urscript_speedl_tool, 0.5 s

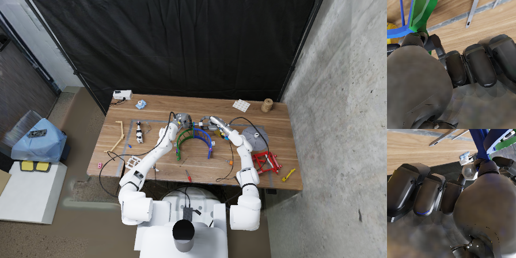R 66 1230 774, -77 64 6, 5 15 -99, 23, tips -71 -147 229, -69 -179 230, -31 -138 134, -12 -143 127, 7 -146 125. L -9 1225 769, 35 93 4, -13 0 99, 18, tips -50 156 218, -50 185 219, -18 147 127, 0 153 117, 17 159 112. Camera 1378, 1 86 51, 100 -1 0

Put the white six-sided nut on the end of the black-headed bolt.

speedl(in_tool([-0.017, 0.000, 0.018, 0.00, 0.00, 0.00]), a=5) # right
rq_move(255) # right
set_thumb([0.000, 0.000, 0.000]) # right
set_index([0.000, 0.000, 0.000]) # right
set_middle([0.000, 0.000, 0.000]) # right
set_ring([0.000, 0.000, 0.000]) # right
set_little([0.000, 0.000, 0.000]) # right
speedl(in_tool([0.000, 0.000, 0.000, 0.00, 0.00, 0.00]), a=5) # left
rq_move(255) # left
set_thumb([0.000, 0.000, 0.000]) # left
set_index([0.000, 0.000, 0.000]) # left
set_middle([0.000, 0.000, 0.000]) # left
set_ring([0.000, 0.000, 0.000]) # left
set_little([0.000, 0.000, 0.000]) # left
